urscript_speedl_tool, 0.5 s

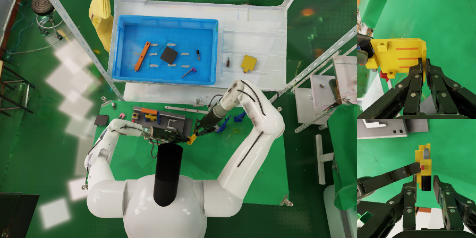R 113 1173 284, -38 90 -23, 89 29 -36, 24. L 61 1243 262, 88 48 -7, -44 73 -53, 5. Camera 1347, 1 95 30, 100 -1 0

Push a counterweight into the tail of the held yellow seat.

speedl(in_tool([-0.001, 0.001, -0.026, 0.00, 0.00, 0.00]), a=5) # right
rq_move(189) # right
speedl(in_tool([0.002, 0.000, 0.001, 0.00, 0.01, 0.00]), a=5) # left
rq_move(255) # left
